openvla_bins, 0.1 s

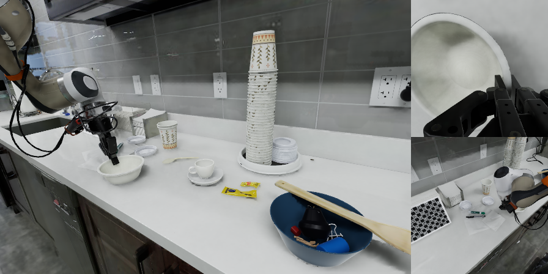R -337 89 781, 33 94 4, -63 19 75, 10. Camera 361, -6 -94 -33

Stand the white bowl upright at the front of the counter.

128 128 128 128 128 128 0
